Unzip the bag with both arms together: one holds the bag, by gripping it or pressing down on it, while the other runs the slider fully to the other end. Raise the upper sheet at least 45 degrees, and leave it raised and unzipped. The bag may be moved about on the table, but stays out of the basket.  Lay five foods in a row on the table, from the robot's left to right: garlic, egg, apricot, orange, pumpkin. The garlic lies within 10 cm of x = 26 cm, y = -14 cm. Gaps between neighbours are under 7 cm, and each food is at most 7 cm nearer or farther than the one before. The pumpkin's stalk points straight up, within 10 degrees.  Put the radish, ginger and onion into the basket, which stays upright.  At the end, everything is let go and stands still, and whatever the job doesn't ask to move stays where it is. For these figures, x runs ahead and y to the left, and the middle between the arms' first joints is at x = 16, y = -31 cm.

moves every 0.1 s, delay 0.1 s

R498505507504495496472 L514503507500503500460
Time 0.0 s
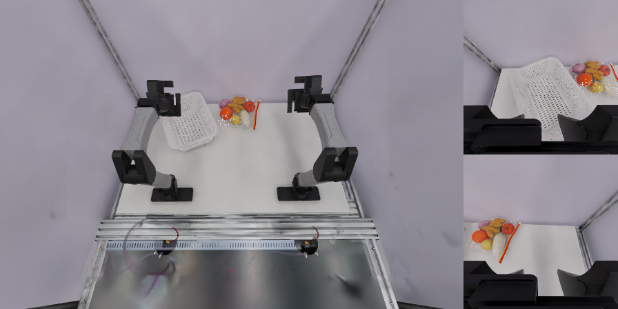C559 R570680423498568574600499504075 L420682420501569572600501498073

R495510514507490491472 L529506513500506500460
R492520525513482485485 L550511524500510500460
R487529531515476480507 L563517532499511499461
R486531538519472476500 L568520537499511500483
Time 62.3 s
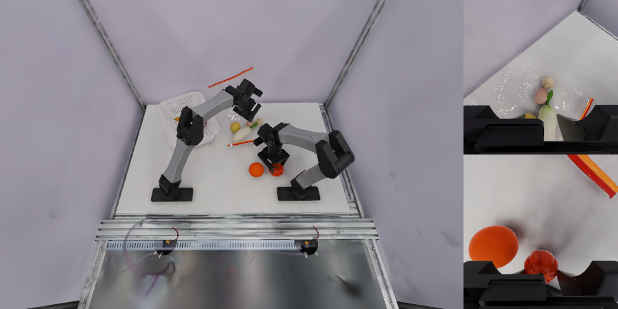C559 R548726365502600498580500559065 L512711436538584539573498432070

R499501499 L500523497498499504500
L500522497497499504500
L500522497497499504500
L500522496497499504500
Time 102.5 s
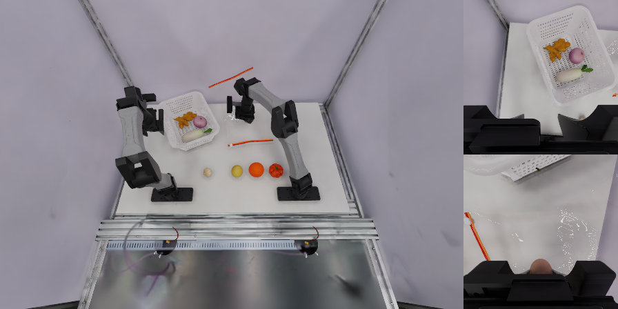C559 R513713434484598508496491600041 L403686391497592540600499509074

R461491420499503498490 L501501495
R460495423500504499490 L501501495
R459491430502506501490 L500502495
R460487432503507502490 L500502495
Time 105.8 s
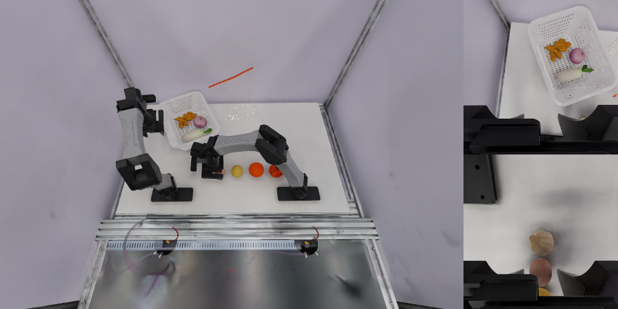C559 R477732364489599503498497600074 L404686390496591540599500510074

R499498500
hold
R500498499
R500498500
R502483499
R502468499
R510449503500502501500
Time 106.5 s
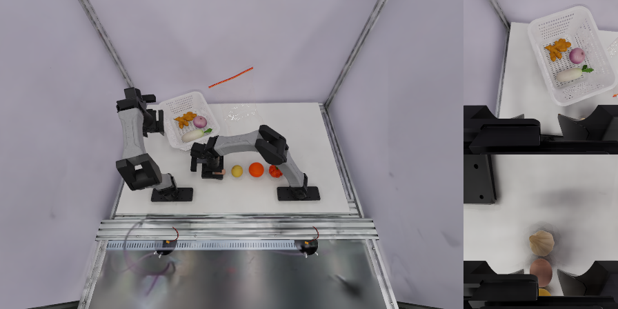C559 R478732364490600503498497600074 L404686390496591540599500510074

R514431507500504502500
R524427515501507503500
R534432521500510501500
R540447523499511499500
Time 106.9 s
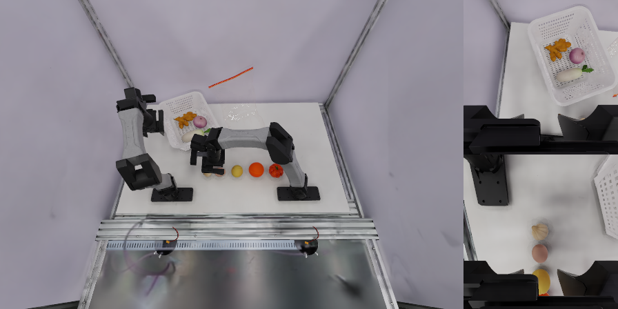C559 R482713366486599504502496600074 L404686390496591540599500510074

R539459521499510497500
R530469513499507497500
R523473509499505498500
R514479506500503500500
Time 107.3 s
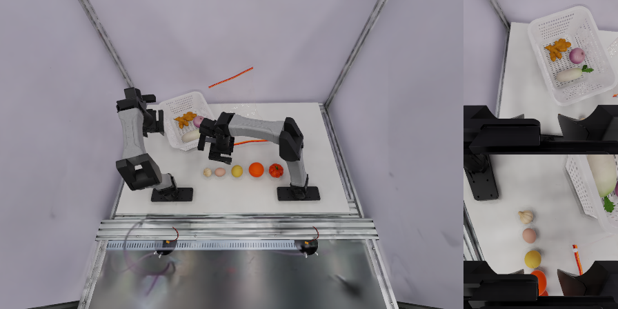C559 R491705372490599505511496599074 L404686390496591540599500510074

R508483504
R505487504
R504488504
R503488504
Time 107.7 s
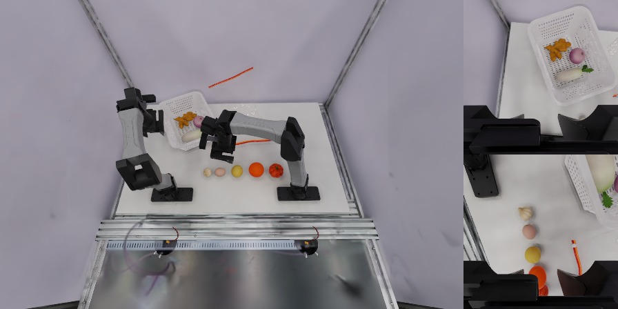C559 R492703372491599504511497599074 L404686390496591540599500510074

R503488504
R502488504
R502488504
R502489504
R501491504
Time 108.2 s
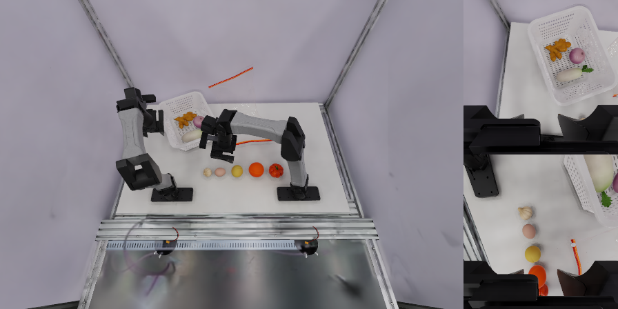C559 R493702372490599504512497599074 L404686390496591540599500510074

R501492504
R501492504
R501492503
R501492503
R500493503
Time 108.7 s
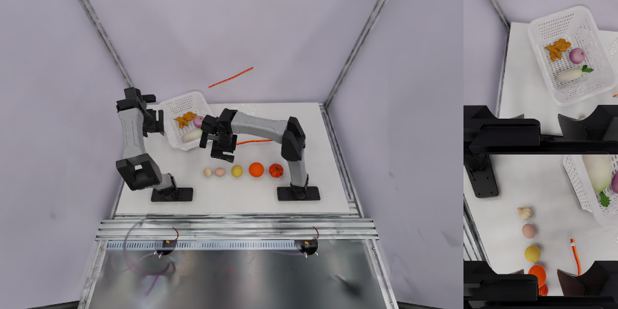C559 R493702372490599505512497599074 L404686390496591540599500510074

R500494502
R500495502
R501496502
R501496502
R501496502
R501496502
R501496502
R500496502
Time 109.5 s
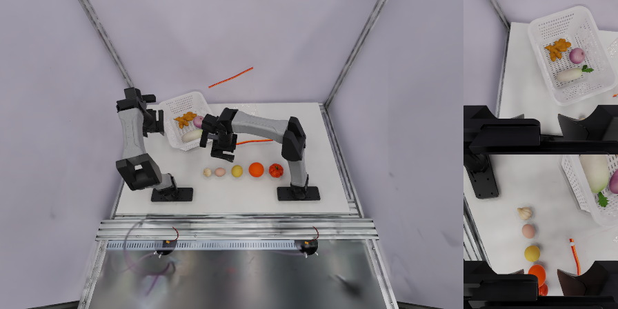C559 R493701372489599505513496599074 L404686390496591540599500510074

R500497501
hold
hold
hold
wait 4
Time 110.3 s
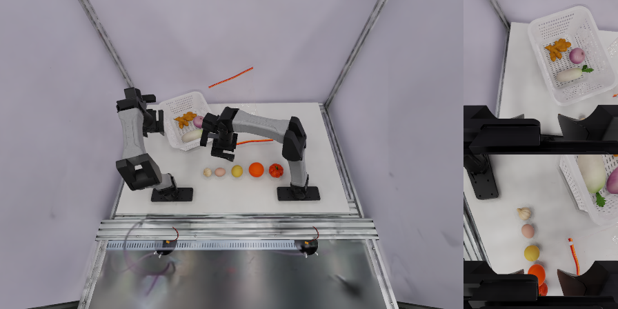C559 R493700373489599505513496599074 L404686390496591540599500510074

hold
hold
hold
hold
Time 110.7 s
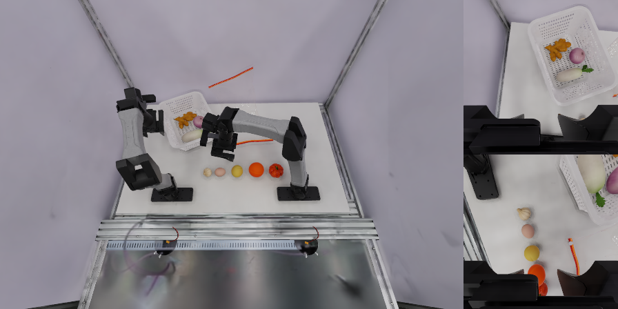C559 R493700373489599505513496599074 L404686390496591540599500510074

hold
hold
hold
hold
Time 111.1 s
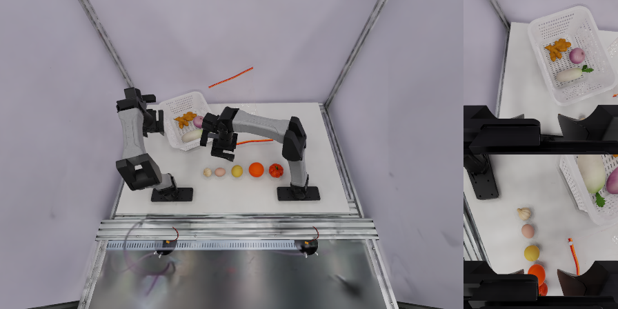C559 R493700373489599505513496599074 L404686390496591540599500510074

done
